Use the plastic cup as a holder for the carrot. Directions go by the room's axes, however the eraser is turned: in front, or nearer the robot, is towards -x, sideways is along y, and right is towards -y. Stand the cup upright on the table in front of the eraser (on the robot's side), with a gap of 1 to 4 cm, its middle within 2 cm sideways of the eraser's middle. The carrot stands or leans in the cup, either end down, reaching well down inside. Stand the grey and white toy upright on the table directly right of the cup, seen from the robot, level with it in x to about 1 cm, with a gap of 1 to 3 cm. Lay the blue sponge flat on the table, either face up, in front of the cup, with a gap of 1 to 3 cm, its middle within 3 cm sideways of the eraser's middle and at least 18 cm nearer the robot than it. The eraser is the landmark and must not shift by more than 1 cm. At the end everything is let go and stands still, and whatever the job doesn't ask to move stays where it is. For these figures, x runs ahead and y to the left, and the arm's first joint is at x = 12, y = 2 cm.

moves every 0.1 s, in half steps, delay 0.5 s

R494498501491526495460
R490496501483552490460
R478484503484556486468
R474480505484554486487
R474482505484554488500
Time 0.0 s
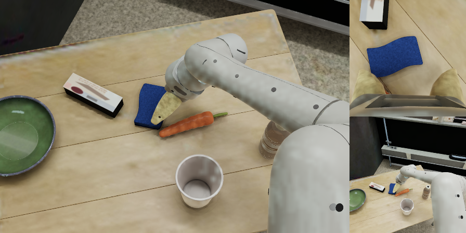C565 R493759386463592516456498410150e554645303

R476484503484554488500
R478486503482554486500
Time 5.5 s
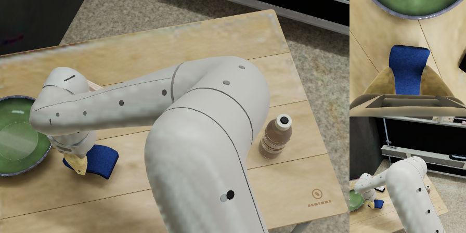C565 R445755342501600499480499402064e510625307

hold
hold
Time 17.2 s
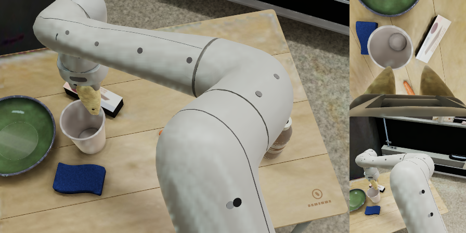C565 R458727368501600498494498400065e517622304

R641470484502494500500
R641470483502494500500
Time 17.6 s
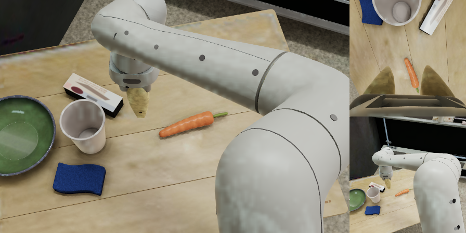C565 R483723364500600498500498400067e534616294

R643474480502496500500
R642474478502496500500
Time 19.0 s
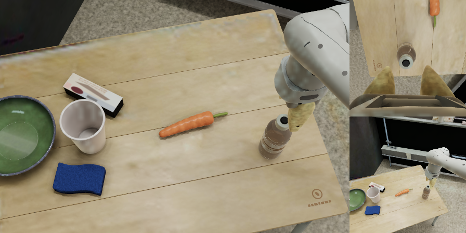C565 R558719354500600500517500401067e566613268

R502524500
R502546500
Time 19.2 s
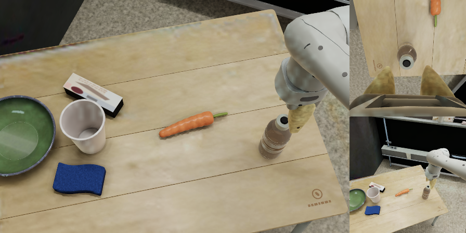C565 R558720354500600500517500401067e567614268

R501554496
R501548496
R500528498500502500460
R500512498500500500460
R500502500500500500460
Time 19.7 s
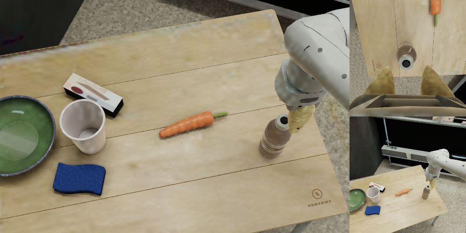C565 R558722354500600500517500401067e567614269

R500500500500500500465
R500500500500500500471
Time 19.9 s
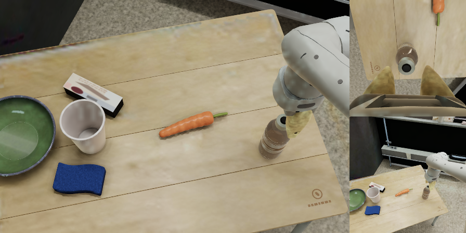C565 R558727354500600500517500401067e568616270

R500500500500500500471
R500500500500500500471
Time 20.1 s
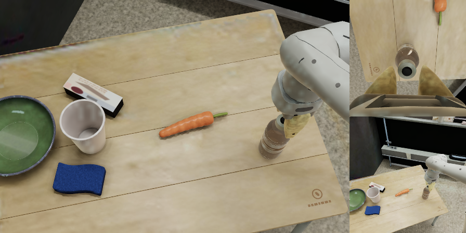C565 R558730354500600500517500401045e568617271

hold
hold
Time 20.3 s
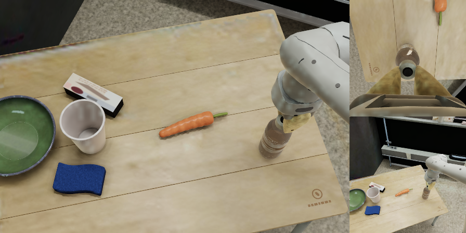C565 R558730354500600500517500401030e568617271

hold
hold
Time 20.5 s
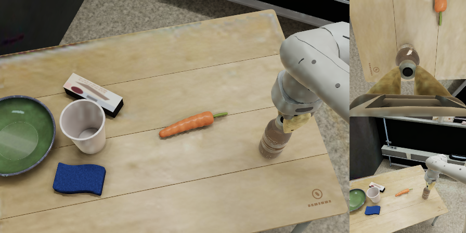C565 R558730354500600500517500401030e568617271

R500474500
R498450500
R450436506
R404430510
R366446511
R360460511
R356470510
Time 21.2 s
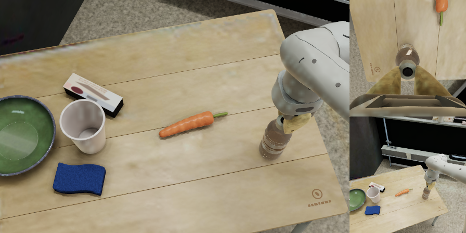C565 R558729353500600498517498401030e568616271

R354474510
R354476510
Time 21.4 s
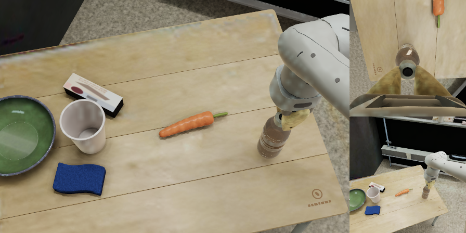C565 R553723353500600498515498401030e566614270

R352476508
R352476508
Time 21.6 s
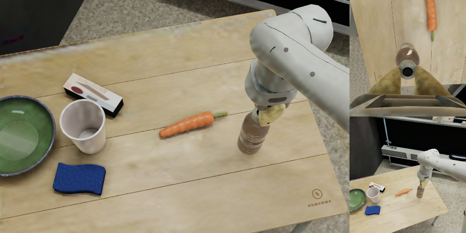C565 R541720354500600499515499401030e562612271

R352478508
R354488508
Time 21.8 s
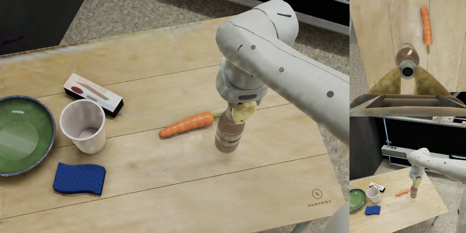C565 R527718354500600499515499401030e557611274

R358498506
R385522502
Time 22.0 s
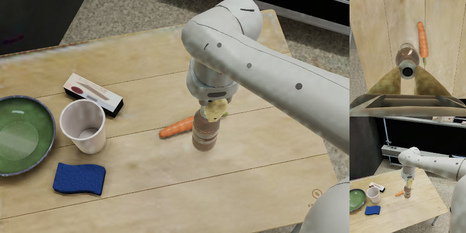C565 R513717355500600499515499401030e552611278

R413548501
R454552500
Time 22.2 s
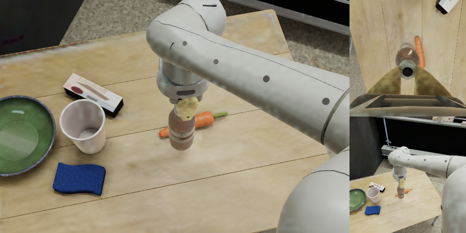C565 R500716356501600499515498401030e546611282

R479546497
R496526497
